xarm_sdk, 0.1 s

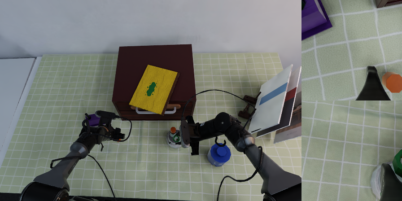R 257 -39 165, 0 63 -77, 99 13 11, 24. L 307 246 81, 40 -7 -92, -17 -99 0, 43. Camera 3 -11 945, 47 10 -88, 7 -99 -8
right.set_servo_cartesian([256.6, -39.1, 164.7, 172.2, -38.7, 102.3])
right.set_gripper_position(203)
left.set_servo_cartesian([306.9, 246.2, 80.5, 179.9, -23.7, -9.8])
left.set_gripper_position(368)

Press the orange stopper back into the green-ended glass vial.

right.set_servo_cartesian([256.5, -39.1, 164.8, 172.2, -38.9, 102.2])
right.set_gripper_position(0)
left.set_servo_cartesian([301.8, 240.5, 76.5, 180.0, -24.1, -10.8])
left.set_gripper_position(376)
